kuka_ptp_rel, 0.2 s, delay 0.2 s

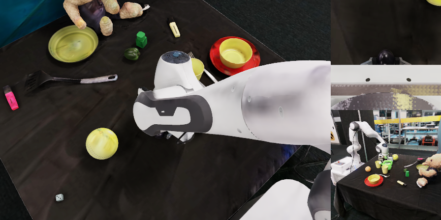R joints 7 9 -5 -135 24 135 108, 482 54 27, -13 28 -95, 98 21 -8, 38. Camera 244 245 761, 35 -30 -89, -64 -77 1

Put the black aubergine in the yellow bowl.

PTP_REL {A1 -0.01, A2 -3.84, A3 -1.16, A4 1.08, A5 -1.91, A6 -4.54, A7 0.57}
GRIP(33.3)
